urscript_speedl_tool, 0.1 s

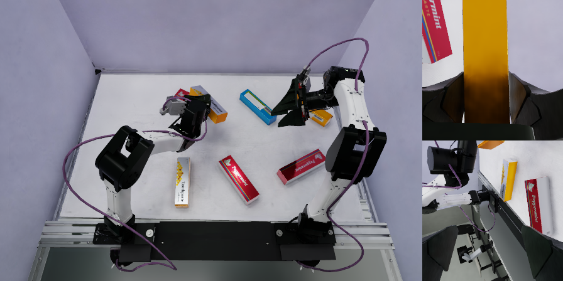R 219 698 492, -90 41 12, 42 91 5, 87. L -30 799 633, 3 27 96, 25 -93 25, 44. Camera 960, -1 87 49, 100 1 0

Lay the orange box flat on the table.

speedl(in_tool([0.000, 0.000, 0.000, 0.00, 0.00, 0.00]), a=5) # right
rq_move(14) # right
speedl(in_tool([-0.220, 0.064, -0.064, -0.47, -0.48, -0.57]), a=5) # left
rq_move(151) # left
